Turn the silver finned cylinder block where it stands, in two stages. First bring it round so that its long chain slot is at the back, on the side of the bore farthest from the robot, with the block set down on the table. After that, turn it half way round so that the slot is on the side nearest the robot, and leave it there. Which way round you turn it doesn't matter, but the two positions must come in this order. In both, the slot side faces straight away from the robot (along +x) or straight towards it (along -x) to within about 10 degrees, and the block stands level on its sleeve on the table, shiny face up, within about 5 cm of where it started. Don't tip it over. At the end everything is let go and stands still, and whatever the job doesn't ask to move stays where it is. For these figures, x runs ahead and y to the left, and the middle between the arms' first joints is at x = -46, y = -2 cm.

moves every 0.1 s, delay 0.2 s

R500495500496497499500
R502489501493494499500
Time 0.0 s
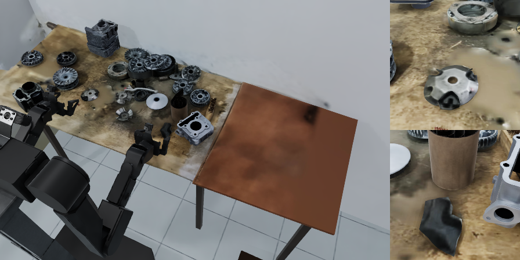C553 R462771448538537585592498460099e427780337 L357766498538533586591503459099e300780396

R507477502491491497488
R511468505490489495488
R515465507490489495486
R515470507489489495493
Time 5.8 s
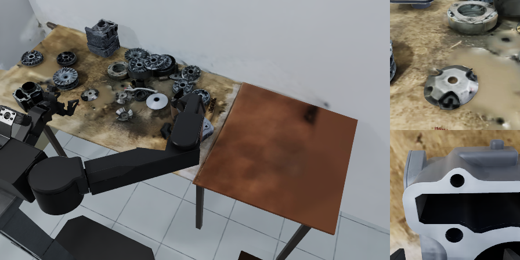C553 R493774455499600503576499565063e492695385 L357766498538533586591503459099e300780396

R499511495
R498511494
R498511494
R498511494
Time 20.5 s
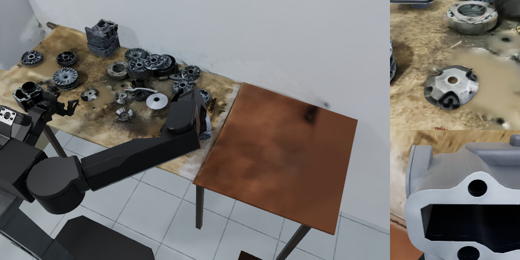C553 R503773449498600501479499598028e489682391 L357766498538533586591503459099e300780396

R506500503499478498490e501502499
R506500504499479498490e503506496
R501504506501481501490
R504512498498481501490
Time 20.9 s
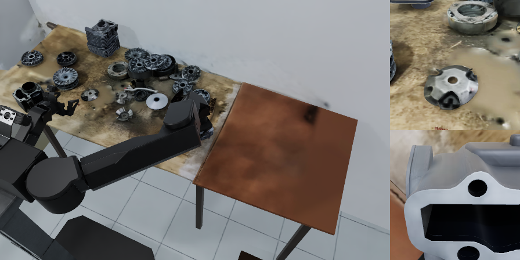C553 R505771451500600501450499587028e488680391 L357766498538533586591503459099e300780396

R509516494497481499490
R513515495497482498490e504517496
R513515497498482498490e505520495
R508516499499484502490
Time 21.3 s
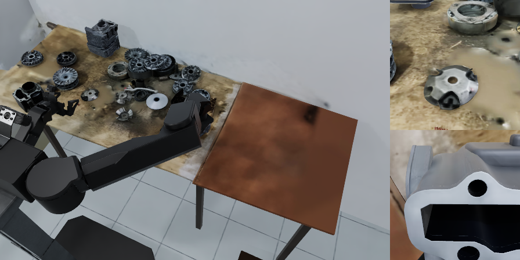C553 R507773453500600500423500564028e489682391 L357766498538533586591503459099e300780396

R507514500498484500490
R507510501499490499490
R507513498498492499490e501515501
R503516498497490499490e500518502
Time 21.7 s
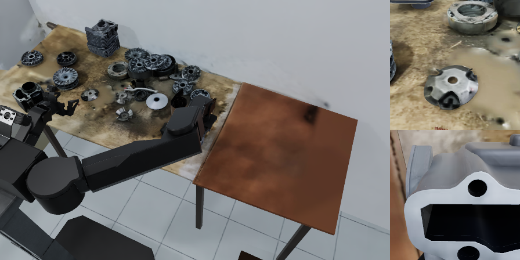C553 R510774454499600501412499547028e490686389 L357766498538533586591503459099e300780396

R499518499499495501490
R500515498
R500510499
R498509499
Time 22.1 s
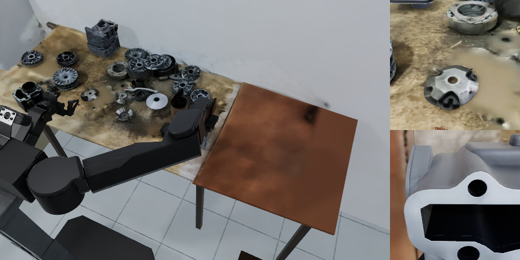C553 R511777454499600500409499542028e490688389 L357766498538533586591503459099e300780396

R498509499
R497509499
R498509499
R498509499
R497507499
R497505500
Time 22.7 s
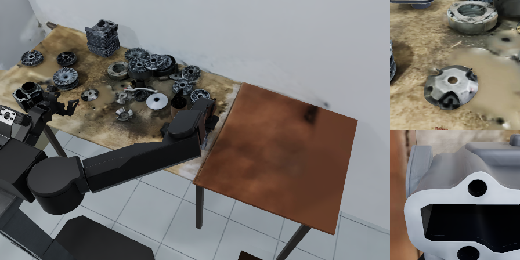C553 R511778454499600500409500542028e490689390 L357766498538533586591503459099e300780396

R497505499
R497505499
R497505499
R498504499
R499502499
R499502499
R499502499
R499502498
R499502498
R499502498
R500502499
R500502499
R500502499
R499502499
R499502499499500500525
R499502499499500500525
R499501500500500500523
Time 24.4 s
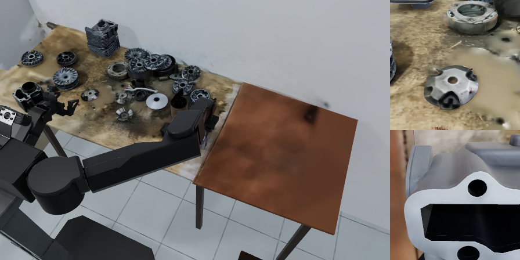C553 R511778454499600500409500541029e489689390 L357766498538533586591503459099e300780396

R502501497500501500505
R504500496
R503500497
R502500498
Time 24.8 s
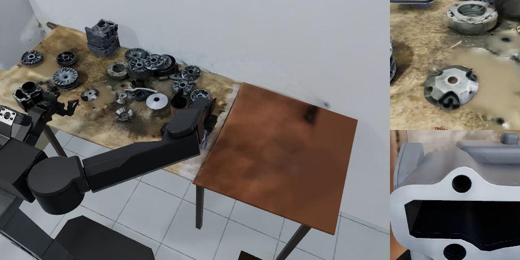C553 R509778455499600500409499541051e489689391 L357766498538533586591503459099e300780396

R503491502500501500512
R506482506500501500512
R506467509501500500507
R507456509
R506445510504501498500
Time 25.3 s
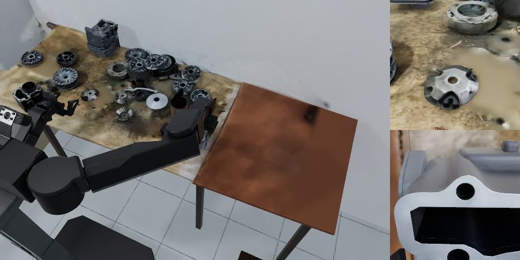C553 R510774454498600497409500541063e489686390 L357766498538533586591503459099e300780396

R503445506503500499500
R502454501
R502459502
R501474501
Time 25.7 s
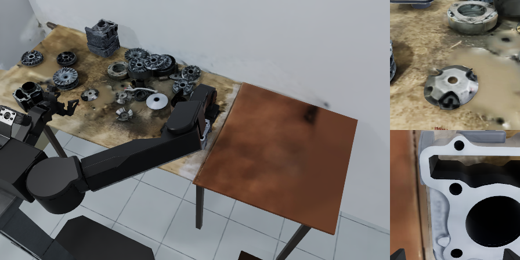C553 R510757456498600498409499541063e490680388 L357766498538533586591503459099e300780396

R501485502
R502492501
R503493501
R503493501
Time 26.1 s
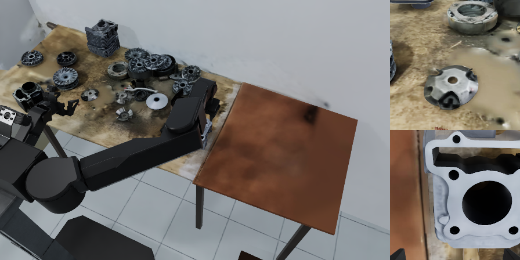C553 R510754456498600499409499541063e490677386 L357766498538533586591503459099e300780396

R503493501
R503493501
R502494501
R501497500
hold
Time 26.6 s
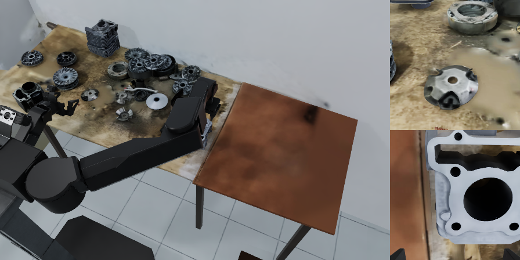C553 R511753457499600500409499541063e490676386 L357766498538533586591503459099e300780396

hold
hold
hold
hold
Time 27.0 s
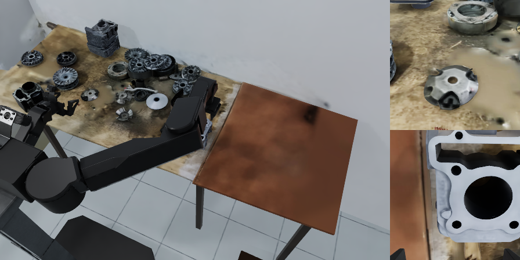C553 R511752457499600500409499541063e490676386 L357766498538533586591503459099e300780396

hold
hold
hold
hold
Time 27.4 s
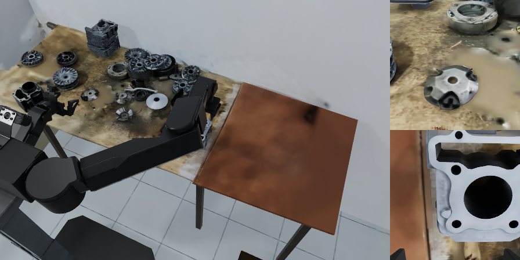C553 R510752457499600500409499541063e490676386 L357766498538533586591503459099e300780396

hold
hold
hold
hold
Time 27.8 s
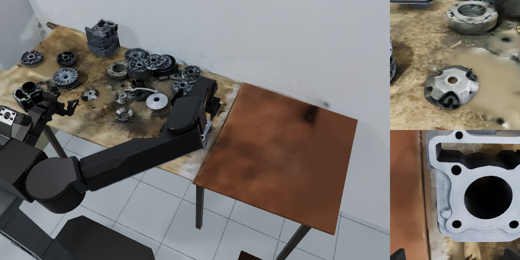C553 R511752457499600500409499541063e490676386 L357766498538533586591503459099e300780396

done
